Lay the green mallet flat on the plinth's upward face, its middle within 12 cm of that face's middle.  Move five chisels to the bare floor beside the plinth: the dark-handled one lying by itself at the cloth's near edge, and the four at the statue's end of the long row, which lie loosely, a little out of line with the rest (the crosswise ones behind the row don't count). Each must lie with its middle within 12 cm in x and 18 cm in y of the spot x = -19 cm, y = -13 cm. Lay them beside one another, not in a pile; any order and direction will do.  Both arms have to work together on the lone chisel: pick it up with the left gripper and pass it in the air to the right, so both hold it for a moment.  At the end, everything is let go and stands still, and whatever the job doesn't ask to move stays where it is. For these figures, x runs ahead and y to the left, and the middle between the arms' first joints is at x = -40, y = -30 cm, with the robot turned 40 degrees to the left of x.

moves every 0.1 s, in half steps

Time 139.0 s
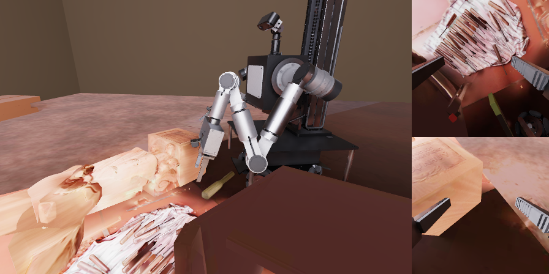C520 R489604612422562491489500599092e612584640 L493592410471595495489501599093e543581410

L498502504500502500500e500500500
L490504517500512500500e498500502
L481510530498524498500e498498504
L473516547496536498500e496498504
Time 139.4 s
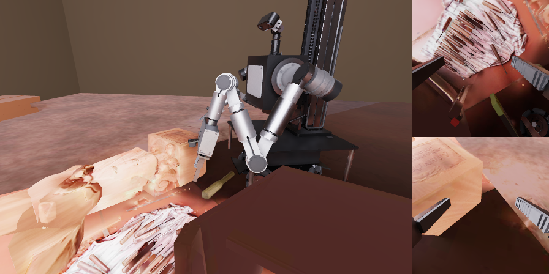C520 R489604612422562491489500599092e612584640 L490594414471596497500503600093e543581410

L467522563498546496500e495498506
L467530579498556496500e493498507
L468536593498562496500e493498507
L472542606500568496500e491498509
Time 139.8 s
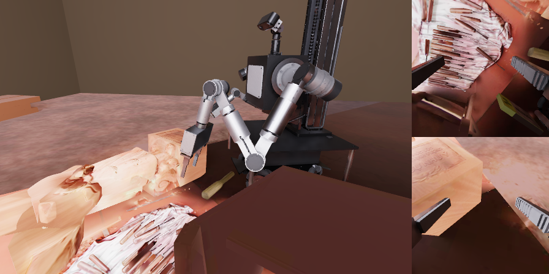C520 R489604612422562491489500599092e612584640 L483601431475597507542504591093e542581411

L481550617503572494500e493498509
L492556626505574494500e491498511
L505562631509576495500e493498511
L519566635511576495500e492498513
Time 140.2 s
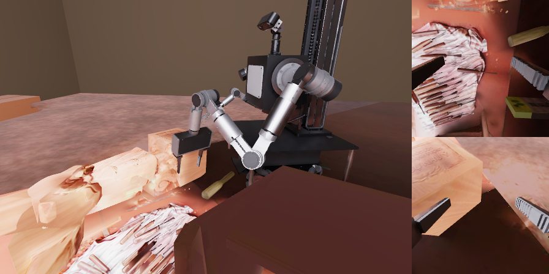C520 R489604612422562491489500599092e612584640 L482612454485597520580500560093e540580413

L532568632513574495500e490496513
L544570628515570494500e490496513
L553572621517566494500e490496515
L560570611519562496500e492498515
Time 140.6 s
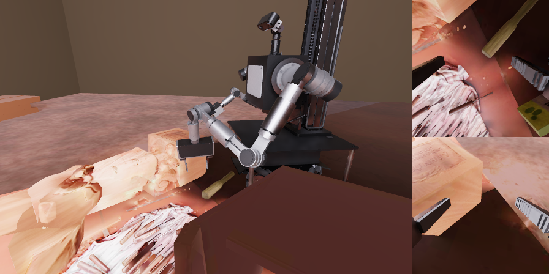C520 R489604612422562491489500599092e612584640 L491629483505594535600492505093e538580416

L563568600519558496500e492498515
L565566588519552496500e492496515
L564562578518544498500e492498513
L559558565516538500500e495498511
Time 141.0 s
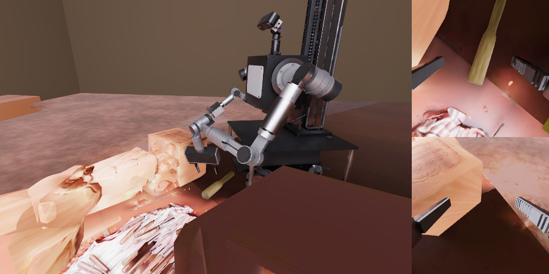C520 R489604612422562491489500599092e612584640 L504644501521588542594493468093e537579419

L555556552516534500500e495498511
L548550542514528500500e497498510
L541544533512522501500e497498510
L531538526510518501500e497498508
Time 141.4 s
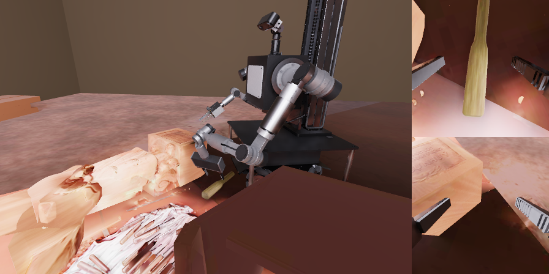C520 R489604612422562491489500599092e612584640 L514654509529585545586498449093e536579421

L524530519508514501500e497498508
L519520514506510501500e500500504
L511510509504504500500e500500502
L506502505e500500500
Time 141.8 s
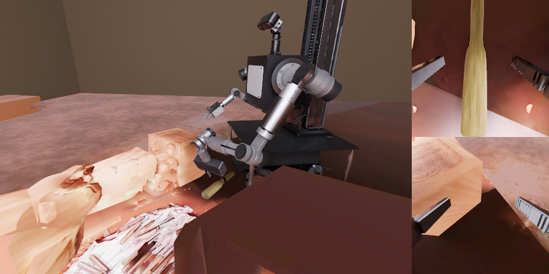C520 R489604612422562491489500599092e612584640 L516658511531583546583500444093e536579422

hold
hold
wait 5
L499518508e503504510
L500560520502500502500e511512531
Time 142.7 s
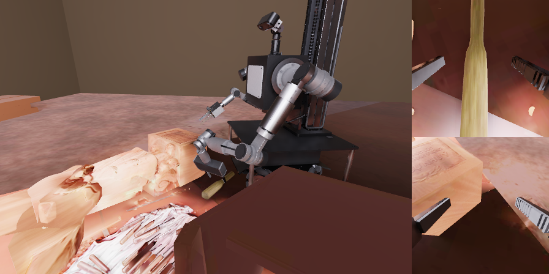C520 R489604612422562491489500599092e612584640 L516659512531583547583500444093e536579423

L505588527504500504500e517518544
L510572519e516516536
L507532511e508506515
L502506504
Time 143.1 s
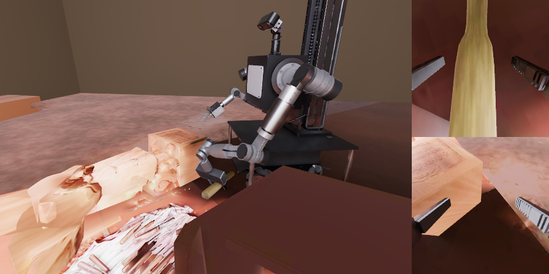C520 R489604612422562491489500599092e612584640 L518673515529583548583502444093e538582430

hold
hold
hold
L500500500500500500460
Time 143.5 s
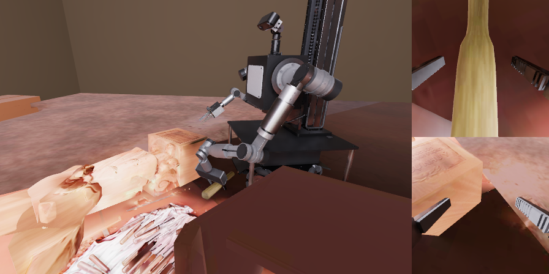C520 R489604612422562491489500599092e612584640 L518673516529583548583503444088e538582430

L500500500500500502460
L500500500500500502460
L500500500500500500460
L500500500500500500460
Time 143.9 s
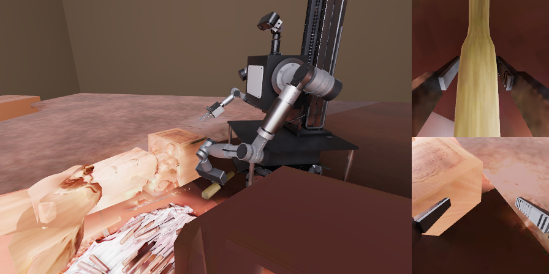C520 R489604612422562491489500599092e612584640 L517673516529583548583504444045e538582430

L500498500500500500460
L500500500500500500460
L500500500500500500460
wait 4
L498494504e500500500
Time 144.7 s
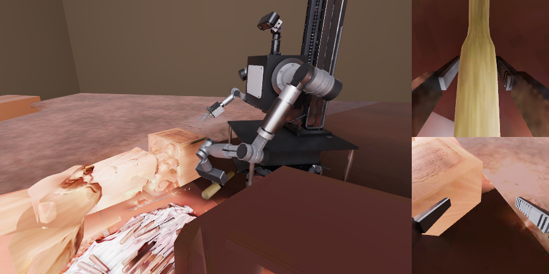C520 R489604612422562491489500599092e612584640 L517673516529583548583504444045e538582430

L494474515e496496502
L489446527500498502490e492492503
L484420538e485488504
L481402542497498506490e481482512
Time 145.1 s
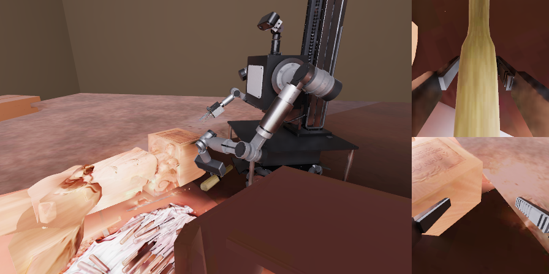C520 R489604612422562491489500599092e612584640 L515660521527584547583504445045e536580431

L479386544495496509490e478480514
L477374540497494512490e478478516
L478370534496490514490e478476516
L479370528496488514490e478474518
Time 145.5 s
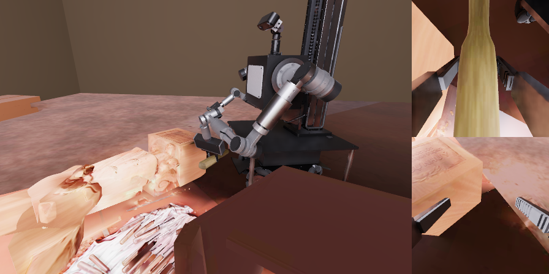C520 R489604612422562491489500599092e612584640 L511634529517587546587509451045e532575434

L479374522498486516490e478474518
L482382514498484516490e480476516
L485394506500484514490e482478514
L487410505503486512490e487482511
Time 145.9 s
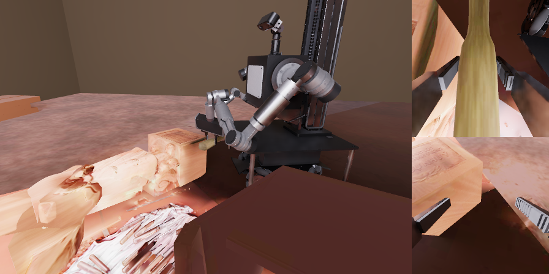C520 R489604612422562491489500599092e612584640 L508611532503589546591517461045e528571437

L492434501503488510490e491486507
L496462502501494506490e494492503
L498486500e498496502
L500496500
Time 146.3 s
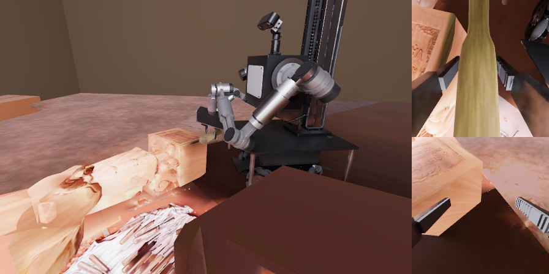C520 R489604612422562491489500599092e612584640 L507604532498588547591521465045e527569438

hold
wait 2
L491498505502496500490e500498502
L472498517502490498490e495492511
L448496532502482498490e489480527
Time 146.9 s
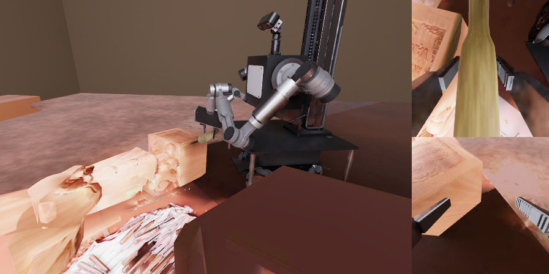C520 R489604612422562491489500599092e612584640 L503603534496588548593520470045e526568440

L429490544502476498490e486470539
L416486553504472496490e485464547
L409484554506468497490e486458551
L410486552506466497490e486456551
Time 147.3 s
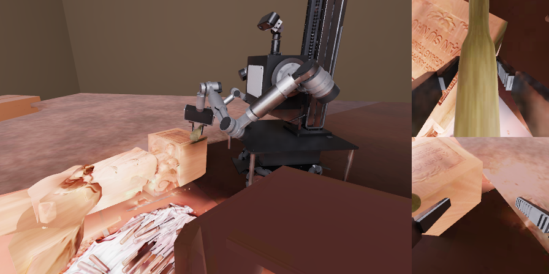C520 R489604612422562491489500599092e612584640 L485602545488587548598518492045e523560449

L416486547504470496490e490454551
L427488540504474496490e493456547
L442490534504476496490e496462540
L459492526502482498490e499470530
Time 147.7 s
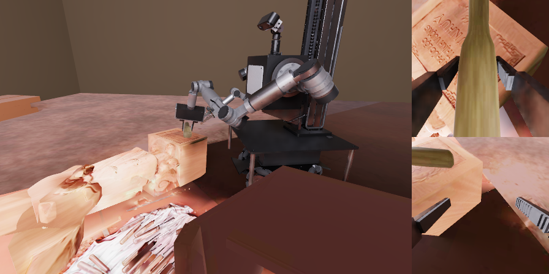C520 R489604612422562491489500599092e612584640 L470600552481586547598515512045e522552458

L476492515502490498490e500482518
L491496507e499494506
hold
hold
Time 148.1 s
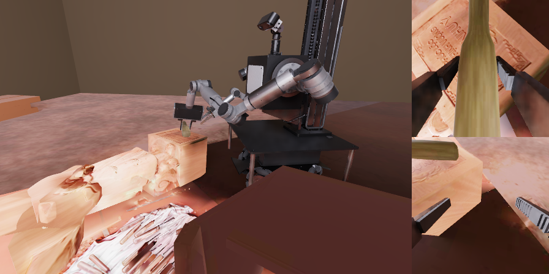C520 R489604612422562491489500599092e612584640 L468600553480586547598515515045e522551460

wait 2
L500518500e502508498
L500550500e510524497
L500558498e512528497
L502532498e506514497
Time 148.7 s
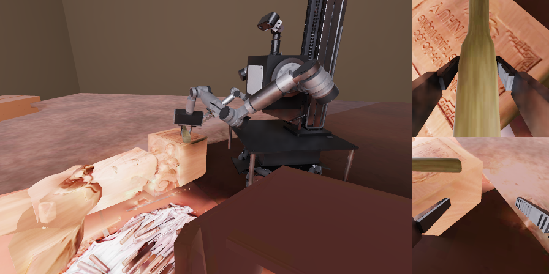C520 R489604612422562491489500599092e612584640 L468608553480586547598514516045e523554459

L502508500
hold
hold
hold
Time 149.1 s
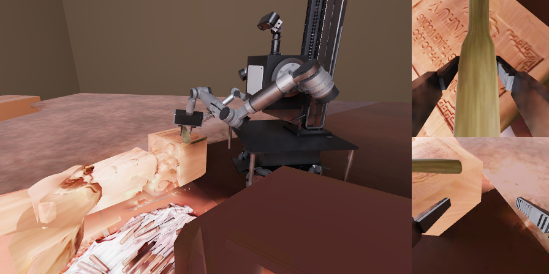C520 R489604612422562491489500599092e612584640 L468608553480586547598514516045e523554459

L500500500500500500522
L500500500500500500522
L500500500500500500518
L500502500500500500505
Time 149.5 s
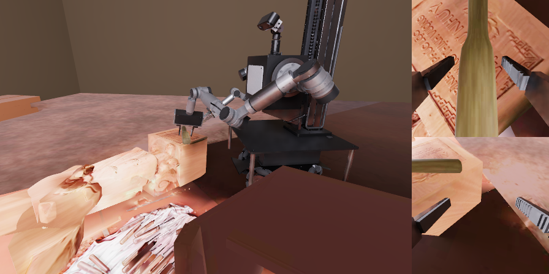C520 R489604612422562491489500599092e612584640 L468608553480586548598515516065e523555458

hold
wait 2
L500470496514502504500
L501440492530506505500
L500434486536506506500
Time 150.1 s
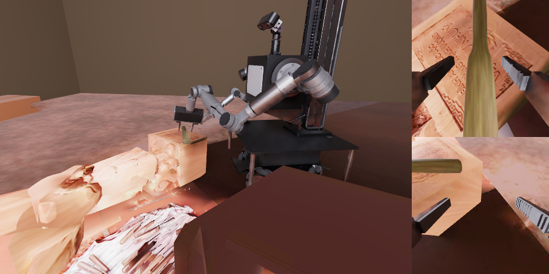C520 R489604612422562491489500599092e612584640 L468599553479577560598516515065e524559452

L502434486536504504500e529562461
L501464490520502502500e525542489
L500496496
hold
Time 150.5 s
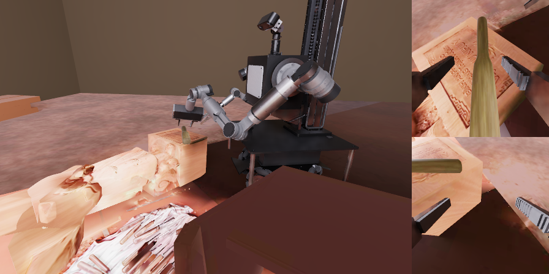C520 R489604612422562491489500599092e612584640 L468592552478569569598515516065e527566447

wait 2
L487502492502496498500e498500496
L449510470509486491500e496500481
L397520434518470486500e492500461
L349524391526454483500e490500443
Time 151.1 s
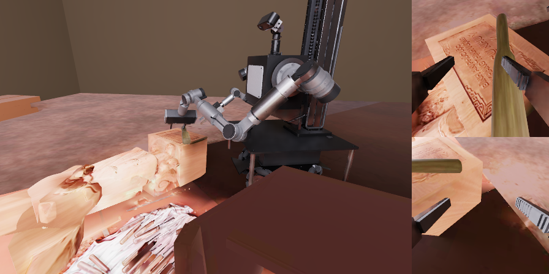C520 R489604612422562491489500599092e612584640 L458595545475565572596508527065e526566444

L312522342534442480500e490498428
L288514289540430482500e491494420
L284504238544420489500e493492415
L376500333525452495500e498494449
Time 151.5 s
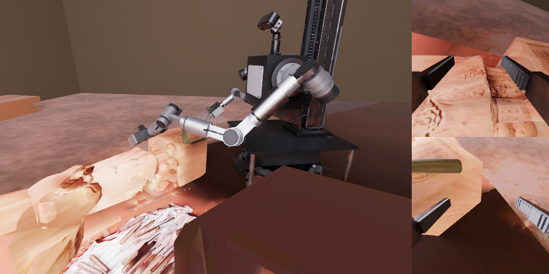C520 R489604612422562491489500599092e612584640 L413598499444548567568482571065e524565426

L390496311525450497500e499492452
L362490219536426500500e501488434
L412496297524450501500e503492452
L442496314522456502500e502490460
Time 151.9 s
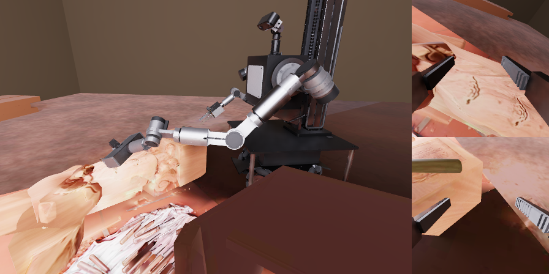C520 R489604612422562491489500599092e612584640 L392597455421537549537466586065e525564416

L438492258528442503500e503488452
L455496257522444502500e505486452
L481498359514466502500e503492474
L494498445506486501500e501498490
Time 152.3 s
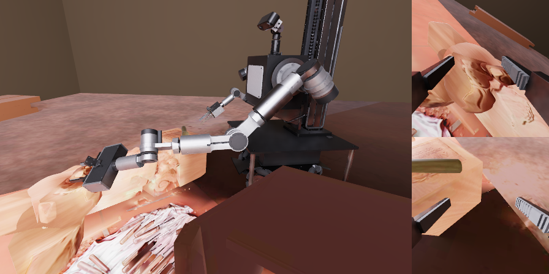C520 R489604612422562491489500599092e612584640 L385596417408530526510455589065e525562409

L499500490
hold
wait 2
L498502496e498498502
L492508479500492502500e495496506
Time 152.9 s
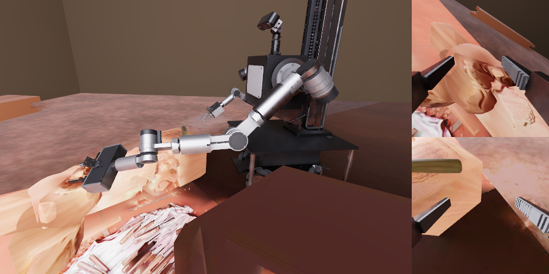C520 R489604612422562491489500599092e612584640 L384596415408530524509455589065e525561409

L489518458502482502500e494496513
L488534442502474502500e492494521
L495552435502468500500e489490527
L507572436505462494500e488490533
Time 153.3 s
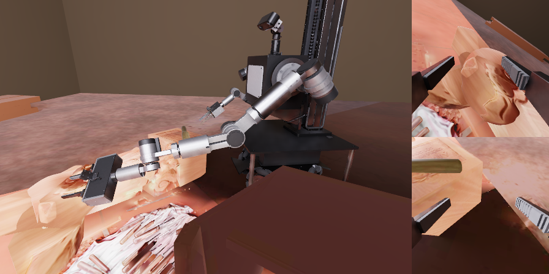C520 R489604612422562491489500599092e612584640 L383606403405530505490453588065e523559414

L524594448501460488500e486486537
L544614471500462482500e484480538
L562628501501464476500e486482539
L585638532498470468500e488480539
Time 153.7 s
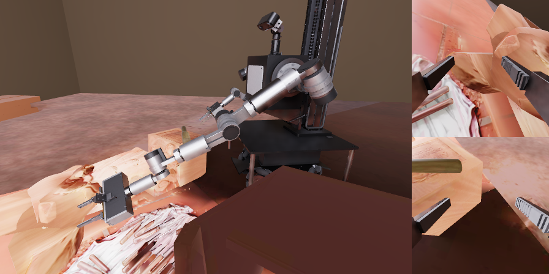C520 R489604612422562491489500599092e612584640 L395632398413544479460459582065e520556422

L600634563496478461500e487480541
L613622589498484460500e489480541
L621606608496490459500e489478541
L618584616494498461500e493482542
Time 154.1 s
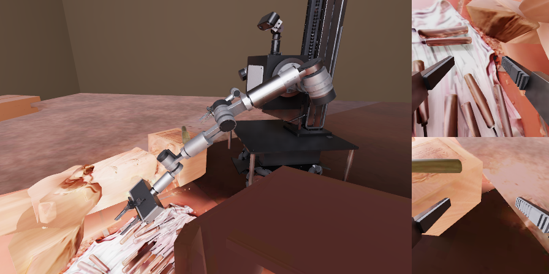C520 R489604612422562491489500599092e612584640 L419657418432567470442476578065e518551431

L612564613496502463500e496484534
L596544597497504470500e497486526
L570526574498504478500e498488520
L541512545499504488500e499492512
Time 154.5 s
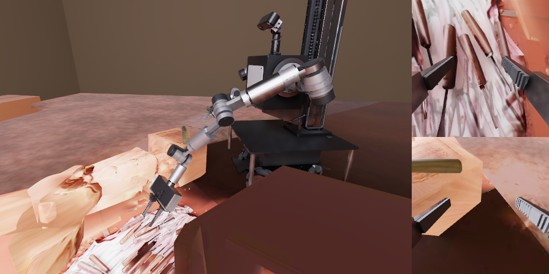C520 R489604612422562491489500599092e612584640 L437665437446579470441489580065e517549436

L514502516e500496504
L502500502
hold
hold
hold
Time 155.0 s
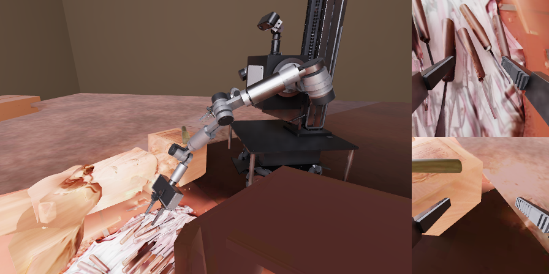C520 R489604612422562491489500599092e612584640 L438665438446579471441490580065e517548436

L500502500500500500469
L500504500500500500469
L500504500500500500478
L500504502500500500491
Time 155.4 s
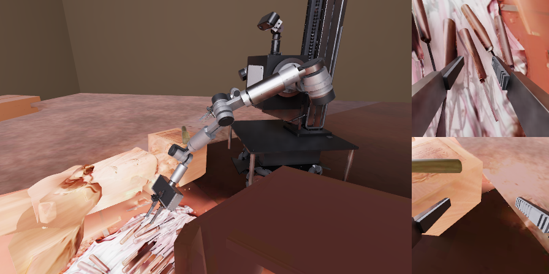C520 R489604612422562491489500599092e612584640 L438666437446579470441490580038e517549437

L500506502
L500506502
L500506502
L498504500
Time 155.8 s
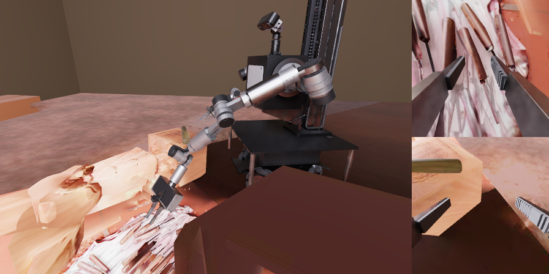C520 R489604612422562491489500599092e612584640 L438667437446579470441490580036e518551437

L500506500500502498500
L500506502
L500506502
L500506502
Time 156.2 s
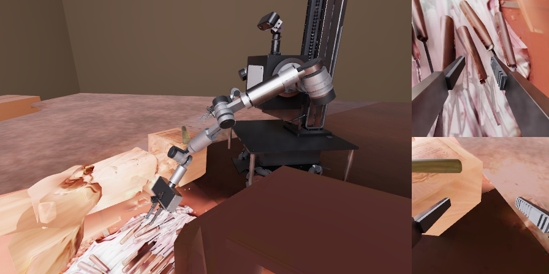C520 R489604612422562491489500599092e612584640 L437668437447579470441491581036e518552437

L500504502
L500504502
L500506500
L500506500
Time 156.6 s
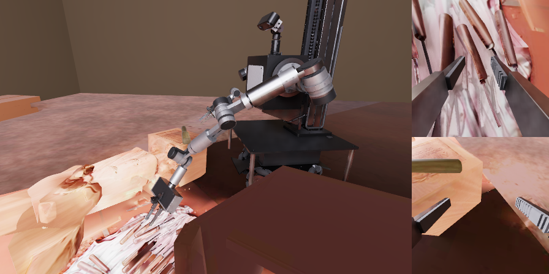C520 R489604612422562491489500599092e612584640 L437669437447579470441491581036e519553438

L500506502
L500506502502502500500
L502506502
L500504500
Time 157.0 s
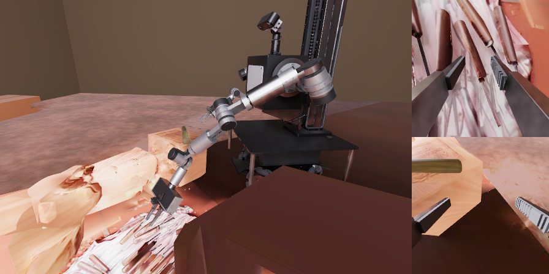C520 R489604612422562491489500599092e612584640 L437670438446580472442490581036e520554438

L500504500
L500506500
L500506500
L500506502
